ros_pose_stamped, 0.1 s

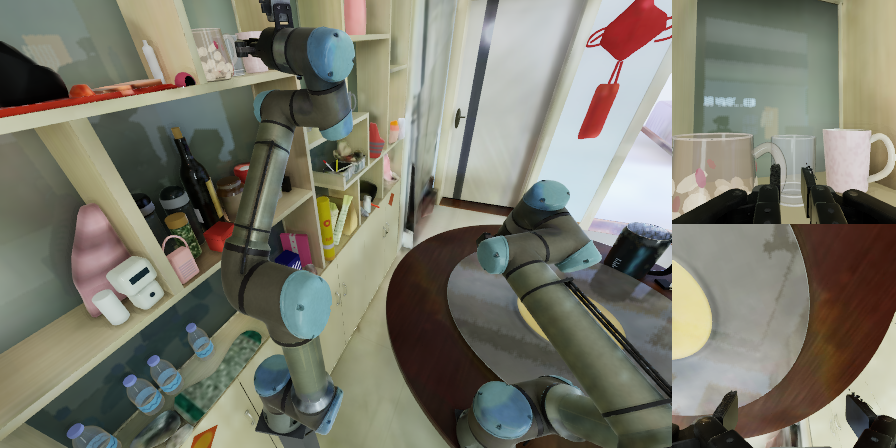R 374 -359 411, 45 1 -89, 0 100 1, 88. L 349 324 1020, 61 78 12, 79 -61 0, 19. Camera -357 -14 996, 81 19 -55, 17 -98 -9
right_pose: {position: {x: 0.3739, y: -0.3588, z: 0.4110}, orientation: {x: -0.001, y: 0.973, z: 0.005, w: 0.229}}
right_gripper: {position: 0.0876}
left_pose: {position: {x: 0.3491, y: 0.3235, z: 1.0205}, orientation: {x: -0.596, y: -0.290, z: -0.672, w: 0.330}}
left_gripper: {position: 0.0192}

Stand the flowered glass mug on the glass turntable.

left_pose: {position: {x: 0.3559, y: 0.3376, z: 1.0205}, orientation: {x: -0.589, y: -0.304, z: -0.664, w: 0.347}}
left_gripper: {position: 0.0191}
